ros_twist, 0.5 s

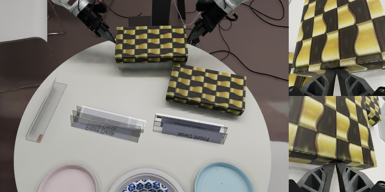R 299 -202 89, 41 65 -64, 86 -5 50, 0. L 311 95 104, 26 -61 -75, -93 5 -36, 0. Camera 964 -94 803, -50 1 -87, 2 100 0

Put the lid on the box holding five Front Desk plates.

right_twist: {linear: {x: -0.008, y: 0.009, z: -0.025}, angular: {x: 0.00, y: 0.00, z: 0.00}}
right_gripper: {position: 0.000}
left_twist: {linear: {x: -0.009, y: 0.008, z: -0.026}, angular: {x: 0.00, y: 0.00, z: 0.00}}
left_gripper: {position: 0.000}
